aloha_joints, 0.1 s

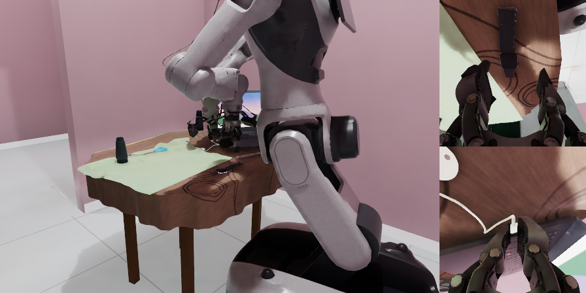R joints -7 -76 -41 -75 -6 35 61, 383 -196 44, 12 -41 -91, 65 -66 38, 8. L joints 50 -63 -2 -113 61 -30 -85, 160 56 93, 0 0 -100, -90 43 0, 56. Camera -357 1076 424, 47 -84 -27, -87 -49 1
[0.874, -1.098, -0.029, -1.979, 1.063, -0.519, -1.487, 0.46, -0.115, -1.323, -0.722, -1.313, -0.105, 0.610, 1.064, 0.06]

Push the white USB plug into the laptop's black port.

[0.874, -1.098, -0.029, -1.979, 1.063, -0.519, -1.487, 0.46, -0.112, -1.313, -0.725, -1.328, -0.106, 0.615, 1.062, 0.00]
